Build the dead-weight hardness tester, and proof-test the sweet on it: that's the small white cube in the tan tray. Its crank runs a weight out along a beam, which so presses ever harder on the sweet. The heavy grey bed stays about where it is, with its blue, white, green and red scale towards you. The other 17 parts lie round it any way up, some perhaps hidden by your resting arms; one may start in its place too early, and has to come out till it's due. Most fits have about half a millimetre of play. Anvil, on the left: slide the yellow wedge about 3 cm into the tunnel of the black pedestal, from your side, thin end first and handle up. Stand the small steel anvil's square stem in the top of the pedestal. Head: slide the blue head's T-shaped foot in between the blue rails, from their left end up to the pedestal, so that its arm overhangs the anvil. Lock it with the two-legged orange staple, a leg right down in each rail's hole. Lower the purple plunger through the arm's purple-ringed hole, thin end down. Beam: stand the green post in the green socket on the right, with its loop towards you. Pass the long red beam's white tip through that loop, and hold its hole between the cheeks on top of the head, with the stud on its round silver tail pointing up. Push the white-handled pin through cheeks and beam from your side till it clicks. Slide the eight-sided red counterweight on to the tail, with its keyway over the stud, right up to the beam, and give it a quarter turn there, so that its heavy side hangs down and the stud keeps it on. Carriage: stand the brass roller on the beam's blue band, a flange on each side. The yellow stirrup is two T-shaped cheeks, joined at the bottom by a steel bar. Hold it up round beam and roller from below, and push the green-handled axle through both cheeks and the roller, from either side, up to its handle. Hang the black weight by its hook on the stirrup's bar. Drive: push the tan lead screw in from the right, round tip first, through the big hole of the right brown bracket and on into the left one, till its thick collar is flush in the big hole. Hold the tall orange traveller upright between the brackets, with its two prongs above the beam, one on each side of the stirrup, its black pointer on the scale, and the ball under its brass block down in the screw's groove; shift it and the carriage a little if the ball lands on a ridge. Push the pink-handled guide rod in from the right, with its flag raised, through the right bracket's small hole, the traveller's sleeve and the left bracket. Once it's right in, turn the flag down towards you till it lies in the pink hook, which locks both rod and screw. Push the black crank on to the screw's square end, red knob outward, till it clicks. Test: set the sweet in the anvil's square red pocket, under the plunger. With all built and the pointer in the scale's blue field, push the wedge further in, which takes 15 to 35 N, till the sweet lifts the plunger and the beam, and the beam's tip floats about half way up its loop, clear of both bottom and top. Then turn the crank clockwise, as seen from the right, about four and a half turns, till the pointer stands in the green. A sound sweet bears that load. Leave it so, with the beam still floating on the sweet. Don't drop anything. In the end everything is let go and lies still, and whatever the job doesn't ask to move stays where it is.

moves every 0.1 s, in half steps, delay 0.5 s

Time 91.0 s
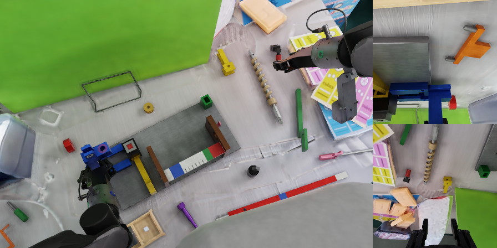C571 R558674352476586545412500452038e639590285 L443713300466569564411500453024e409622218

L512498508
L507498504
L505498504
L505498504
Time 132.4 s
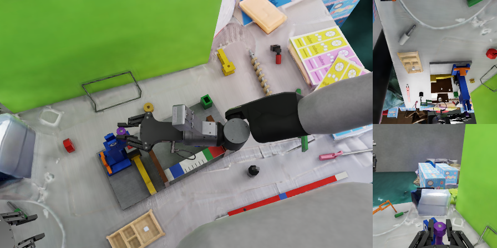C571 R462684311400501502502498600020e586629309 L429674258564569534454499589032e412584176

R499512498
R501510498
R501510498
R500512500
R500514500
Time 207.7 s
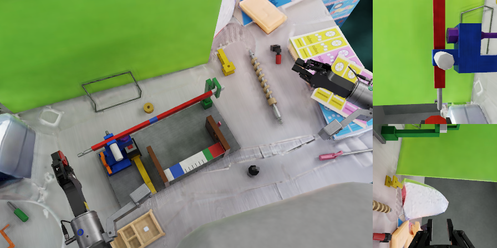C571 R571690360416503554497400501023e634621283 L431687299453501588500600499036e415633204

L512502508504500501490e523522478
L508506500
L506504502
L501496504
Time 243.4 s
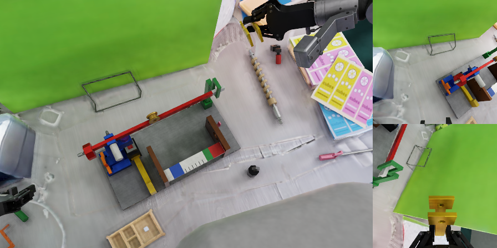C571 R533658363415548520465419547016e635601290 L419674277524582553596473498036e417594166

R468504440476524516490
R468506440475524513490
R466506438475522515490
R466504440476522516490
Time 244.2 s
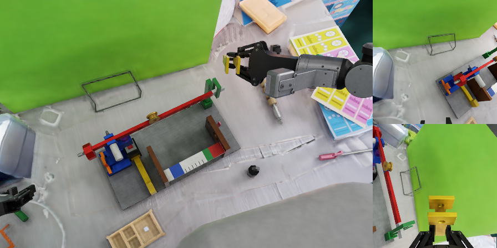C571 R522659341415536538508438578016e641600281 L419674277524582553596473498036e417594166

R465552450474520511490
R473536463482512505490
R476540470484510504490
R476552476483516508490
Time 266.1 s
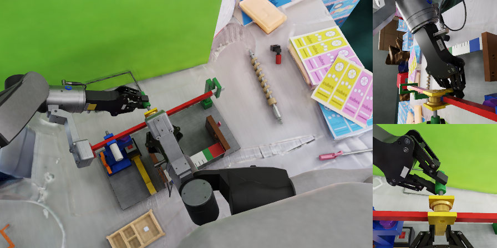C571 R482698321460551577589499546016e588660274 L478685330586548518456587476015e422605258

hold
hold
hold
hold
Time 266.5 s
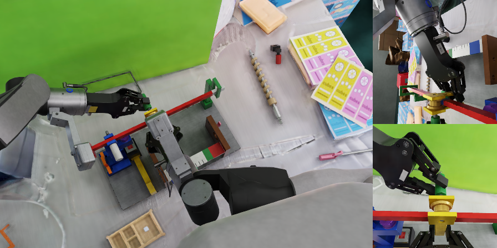C571 R482698321460551577589499546016e588660274 L479685329585548518456587476015e421604257

L504500493
L505498489
L505498489
L505498491
L502498492
L504500493
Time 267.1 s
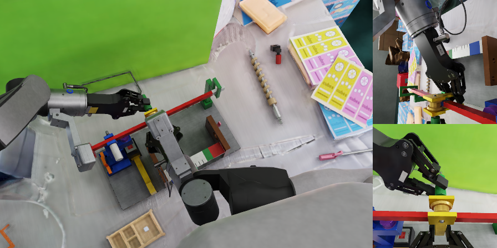C571 R482698321460551577589499546016e588660274 L479685328586549518456587476015e420603257

L504500493
L504500495
L506500495
L506500495
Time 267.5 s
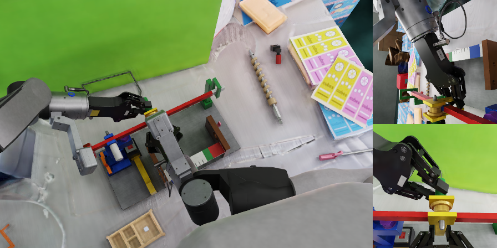C571 R481698321460551576588499547016e588660274 L480685327585549519456586476015e419603256

L504500495
L504500495
L506500495
L506500495
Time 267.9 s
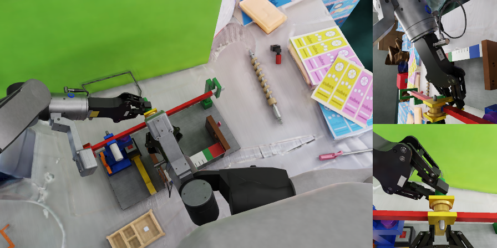C571 R481698321460551576588500547016e588660274 L480685326585549519456586476015e419603255

L503500497
L502500501
L502500501500500500514
L500500500500500500511
L501500498500500500508
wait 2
L497500503
L497500503
L497500503
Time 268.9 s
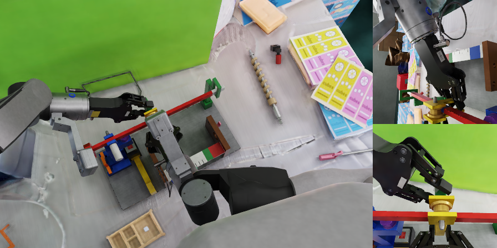C571 R481698321460551576589499546016e588660274 L480685326585549518456586476025e419603255

L497500503
hold
R500500500498500499514
R500500500498500499508
R500498500499500502505
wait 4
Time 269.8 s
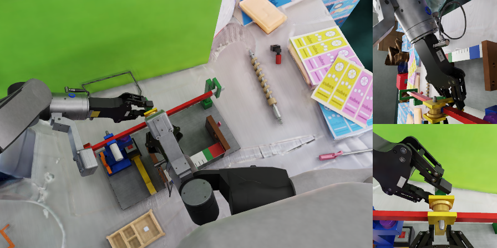C571 R482698321460551576589499546024e588660274 L480685326585549518456586476025e419603255

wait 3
Re498488529
Re492474554
R498494506e489466566
R498492508e485464564
R498494508e481460563
R498494508
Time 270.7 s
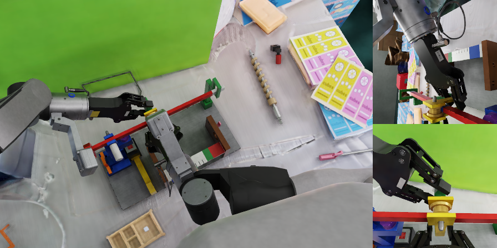C571 R482698321460552576589501546023e588658277 L480685326585549519456586476025e419603255

R497492510
R501498504
hold
hold
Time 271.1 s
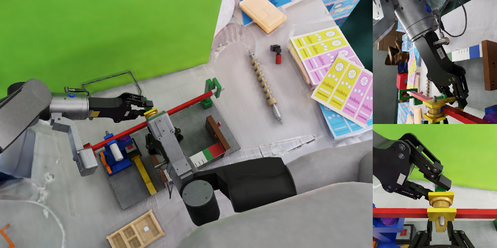C571 R482698320460552575589501546023e586653286 L480685326585549519456586476025e419603255

hold
hold
R514486481 L477484493
R525472457 L453470488
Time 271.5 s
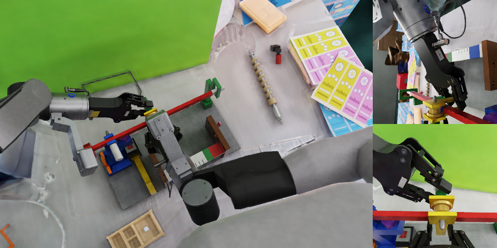C571 R481697321460551576588500547023e586651290 L480685326585549519456586476025e418602255

R533476472498494499519 L453450484494494498500
R543488502496492499519 L467440478488488499500
R538490520500496500512e555500483 L480452482490492499500
R544488507502496501500e563502471 L491452481488492497500
R566498488498496501500 L497444474485488495500e473466450
R576498489498494499500 L496436470482486497500e470464439
R550498494 L499452481491490495500
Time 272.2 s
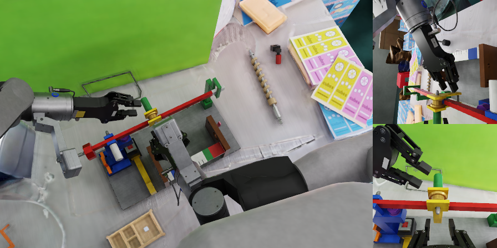C571 R488694317458552574587500549040e593651288 L472677323585549520458586470025e415597250

R547498491500496500500e557482477 L497460480491492495500
R559494484499492502500e572472469 L490462472485486495500
R578502482498494499500 L487456467484486497500e481478438
R549500490 L492472477490492499500e483502451
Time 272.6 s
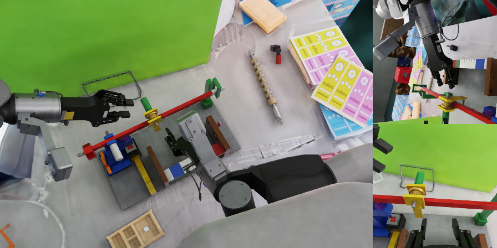C571 R499691318455551573585500552042e606647285 L471667319584549522463582457025e410590242

R544502484499496498500 L489478480491490495500
R555500477500492500500 L483482472485486494500
R573504474500492500500 L475482463482484497500
R547506481 L486488477490492499500e489514453
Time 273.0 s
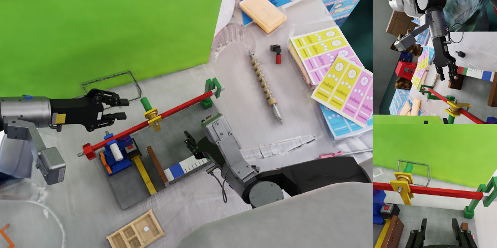C571 R511690316451550571583500556042e619641282 L470659314584550524469578446025e407585233

R546506478499496498500 L484492476490492497500e490528449
R553502470498494499500 L477492470486486492500
R569510464499494498500 L472494462483484493500
R545508476 L482496478490490497500
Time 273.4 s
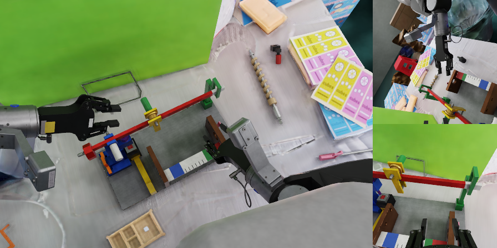C571 R521690312448550569580500560042e629632280 L467655309583549527477573436025e404585224

R545516474499494498500 L480496477488490497500e499520454
R551516469500492500500 L471496471483484495500e501526442
R562528468499494498500 L467496469483482495500
R553538468499492498500 L467496471483484495500
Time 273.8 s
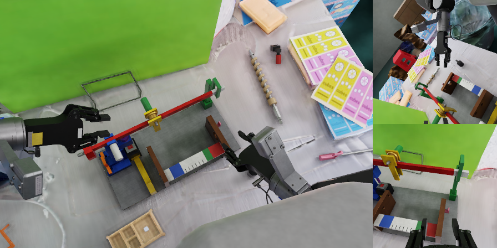C571 R531691307446550568578500562042e637622277 L462654303582550529485567427025e403587214

R551550469499490498500 L462494474481484494500
R544548471499492498500 L465498477483484495500
R535554475499494498500 L463500483485484495500
R526562474498492499500 L461500484485484495500
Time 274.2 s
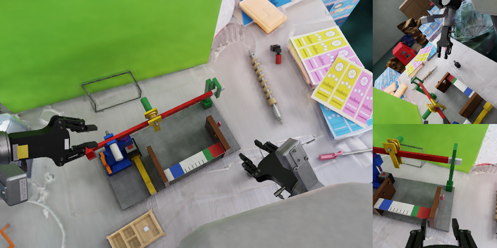C571 R541694302443550565575500566042e641615274 L457654298580551531493559419025e403590204

R524568474498492499500 L456502485483484495500
R524570476500492500500 L456502487483484495500
R519570477500492500500 L455504491483484495500
R519572477498492499500 L455502491483484495500
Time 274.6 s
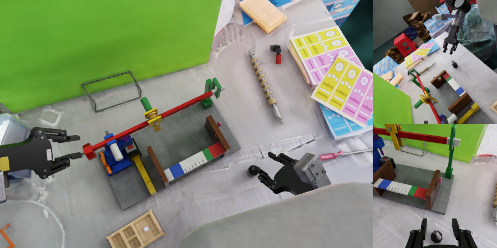C571 R549703297440551562572500570042e642613273 L450654293578553533505547412025e404591197

R510546482 L471502493490490497500
R503518490 L463512497487486496500
R497502495 L449524495477478493500
R499500496 L450546500475478495500
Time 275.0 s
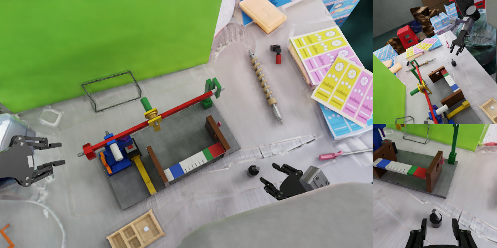C571 R554717293436550558568500574042e641619272 L441654290577554535517535408025e405592193

R499500496 L463558506476482495500
R499500496 L473554507481486494500
R499500496 L480546504485488495500e495508524
R499500496 L484542504488490499500e496510520
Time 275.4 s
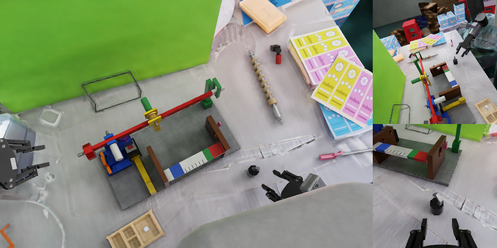C571 R556722291435551557566500575042e639623272 L432657289574556537529523407025e404592193

L489534503490492497500
L493526504492494498500
L493524502494496498500
L496518501494498498500
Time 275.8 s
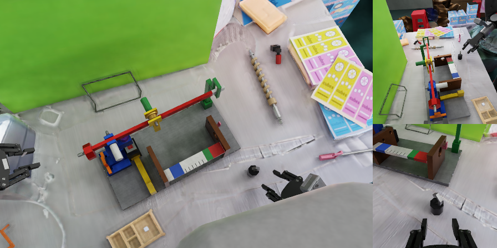C571 R556722291435551557566500575042e639623272 L426666291572558538540509409025e403592198

L496516501494498498500
L496514501496498499500
L496516499496496499500
L496514499496496499500
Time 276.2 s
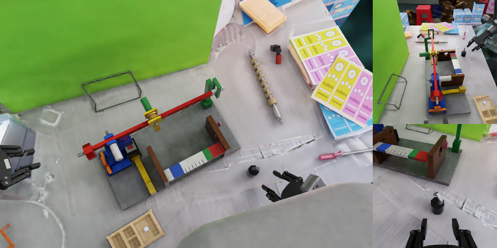C571 R556722291435551557566500575042e639623272 L424672292571559538544504411025e403593202

L498512499
L500506500
hold
hold
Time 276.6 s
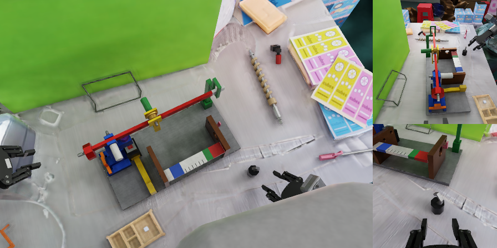C571 R556722291435551557566500575042e639623272 L422675293570560538546502411025e403593204

hold
R481514513
R468524524
R466520532
